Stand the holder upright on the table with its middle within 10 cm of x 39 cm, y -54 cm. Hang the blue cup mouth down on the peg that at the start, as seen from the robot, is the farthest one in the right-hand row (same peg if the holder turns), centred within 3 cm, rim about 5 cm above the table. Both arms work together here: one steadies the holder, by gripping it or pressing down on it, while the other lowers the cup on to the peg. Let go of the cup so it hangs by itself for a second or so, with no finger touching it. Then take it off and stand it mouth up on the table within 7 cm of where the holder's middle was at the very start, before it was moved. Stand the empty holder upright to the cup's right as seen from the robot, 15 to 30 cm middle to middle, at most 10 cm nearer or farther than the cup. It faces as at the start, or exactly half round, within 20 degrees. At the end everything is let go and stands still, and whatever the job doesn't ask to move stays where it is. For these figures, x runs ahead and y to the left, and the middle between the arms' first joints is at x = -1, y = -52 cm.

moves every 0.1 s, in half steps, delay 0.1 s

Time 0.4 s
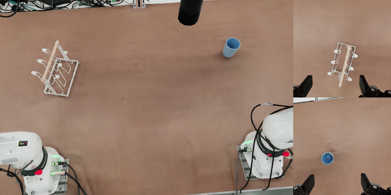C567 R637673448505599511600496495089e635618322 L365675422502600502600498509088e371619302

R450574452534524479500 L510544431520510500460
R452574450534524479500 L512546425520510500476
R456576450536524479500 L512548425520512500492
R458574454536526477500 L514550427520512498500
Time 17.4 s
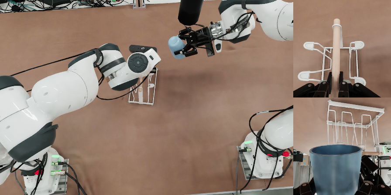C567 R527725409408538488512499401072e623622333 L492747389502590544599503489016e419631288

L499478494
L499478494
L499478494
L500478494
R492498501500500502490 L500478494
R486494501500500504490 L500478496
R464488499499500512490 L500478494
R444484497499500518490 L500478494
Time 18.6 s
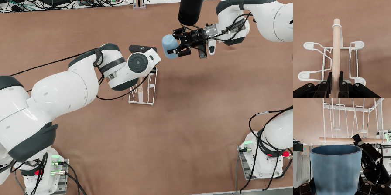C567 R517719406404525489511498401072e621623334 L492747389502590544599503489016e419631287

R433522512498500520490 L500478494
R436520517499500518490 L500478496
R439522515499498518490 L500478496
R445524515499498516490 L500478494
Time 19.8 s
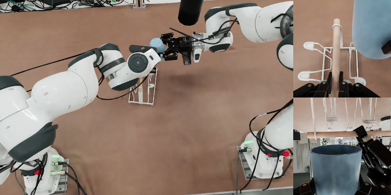C567 R503722404401508489510496401072e615629344 L492747389502590544599503489016e419631287

R473522514 L500478496
R475518514 L500478494
R477516514 L500478494
R479516514 L500478494
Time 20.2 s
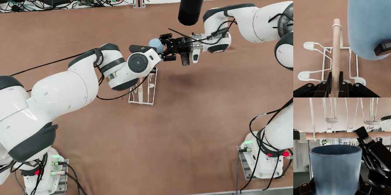C567 R502723404401507489511496401072e614630345 L492747389502590544599503489016e419631287

R481516514 L500478496
R481516512 L500478494
R483516513 L500478494
R487514511 L500478494
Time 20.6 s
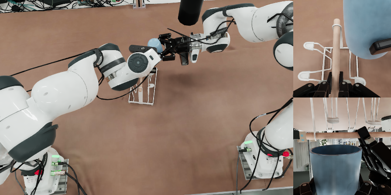C567 R500723404401506489511497401072e614631346 L492747389502590544599503489016e419631287

R493510507 L500478496
R500504506 L500478494
R504498502 L500478494
R506494499 L500478494
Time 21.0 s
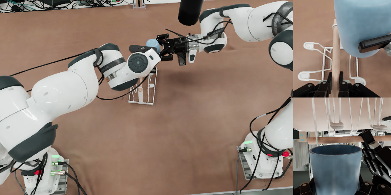C567 R498725406401506488511497401072e613634349 L492747389502590544599503489016e419631287

R506494499 L500478496
R506494497 L500478496
R504494496 L500478494
R504496494 L500478494
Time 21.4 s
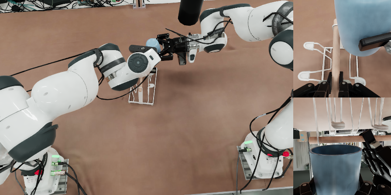C567 R499725406401505489511497401072e613634349 L492747389502590544599503489016e419631287

R504496494 L500478494
R504496494 L500478494
R504498494 L500478496
R504500494 L500478496
R504502494 L500478494
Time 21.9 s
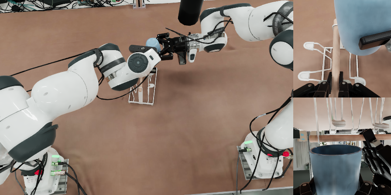C567 R499724406401505489511498401072e613633349 L492747389502590544599503489016e419631287

R504502494 L500478494
R504502494 L500478494
L500478496
L500478496
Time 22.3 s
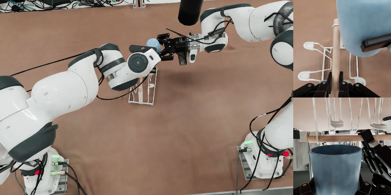C567 R499725406401506489511497401072e613633348 L492747389502590544599503489016e419631287

L500478496
L500478494
L500478494
R502502502 L500478496
R502506502500500502490 L500478496
R504516500 L500478494
R506526500500500504490 L500478494
R506544500 L500478494
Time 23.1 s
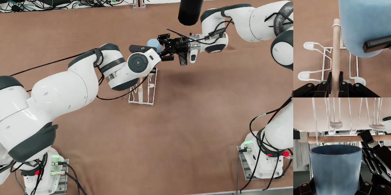C567 R500725405401506489511497401072e613633348 L492747389502590544599503489016e419631287

R504558502501500506490 L500478496
R500578504503500506490 L500478496
R498592506501500508490 L500478494
R495600508501500508490 L500478494
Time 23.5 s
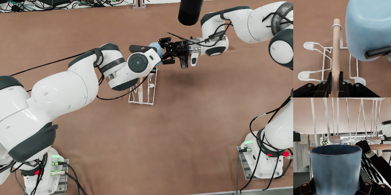C567 R501732404401508489510498401072e613635351 L492747389502590544599503489016e419631287

R493598513501500510490 L500478496
R491576517501500508490 L500478496
R488570519501500508490 L500478496
R488562519501500508490 L500478494
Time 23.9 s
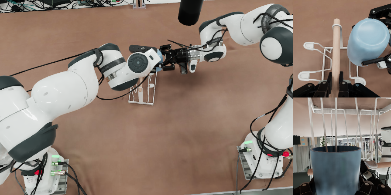C567 R502744403401507489510498401072e611641357 L492747389502590544599503489016e419631287

R489550517501500508490 L500478496
R491548515501500508490 L500478496
R491544515501500506490 L500478496
R491542515501500506490 L500478496
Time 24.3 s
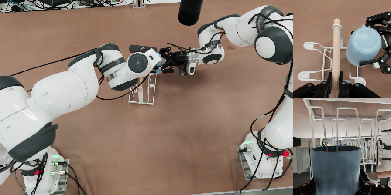C567 R502751404401507490510497401072e609646361 L492747389502590544599503489016e419631287

R491534515501500506490 L500478496
R491532513501500506490 L500478496
R491532513501500506490 L500478496
R491532511501498508490 L500478496
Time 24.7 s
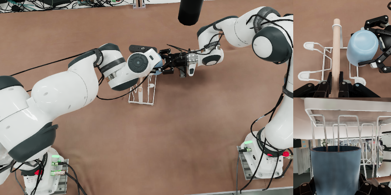C567 R502753404401507490510497401072e609648362 L492747389502590544599503489016e419631287

R491530511501498508490 L500478496
R491530511503498506490 L500478496
R491526509503498506490 L500478496
R491520509503498506490 L500478496
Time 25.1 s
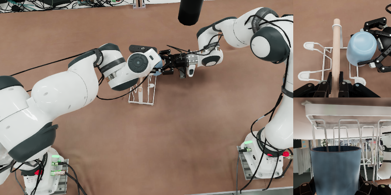C567 R502756404401506490510497401072e608649364 L492747389502590544599503489016e419631287

R491516507501498506517 L500478496
R491514507501498506517 L500478496
R491514507501498506517 L500478496
R493514507502498504512 L500478496
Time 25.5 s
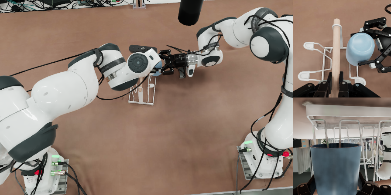C567 R502756405401505490510497401082e608650364 L492747389502590544599503489016e419631287

R494514503 L500478496
R496510500 L500478496
R496504496 L500478496
R498498496 L500478496
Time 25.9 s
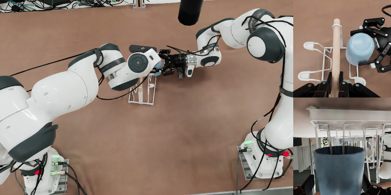C567 R501758406401503490510498401089e608653366 L492747389502590544599503489016e419631287

R500494496 L500478496
R502494496 L500478496
R504494496 L500478496
R504496496 L500478496
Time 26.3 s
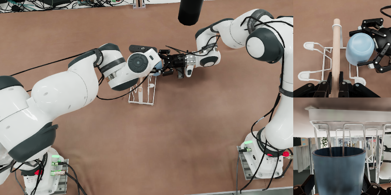C567 R501758406401503490510498401089e607654366 L492747389502590544599503489016e419631287

R504496496 L500478496
R504494496 L500478496
R504494496 L500478496
R502494498 L500478496
R502496496 L500478496
R504498496 L500478496
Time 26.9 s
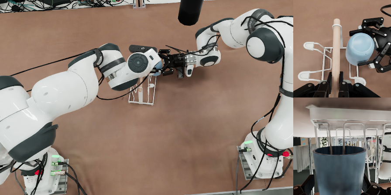C567 R501758406401503489511499401089e607653366 L492747389502590544599503489016e419631287

R504502496 L500478496
R504502496 L500478496
R502502498 L500478496
L500478496
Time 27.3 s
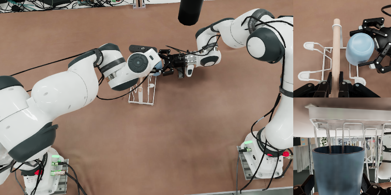C567 R501757405401504489511499401089e607653365 L492747389502590544599503489016e419631287

L500478496
L500478496
L500478496
L500478496
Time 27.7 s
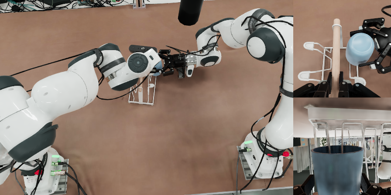C567 R501757405401504489511498401089e607653365 L492747389502590544599503489016e419631287

L500478496
R500500500500502500460 L500478496
R500500500500500500460 L500478496
R500500500500500502460 L500478496
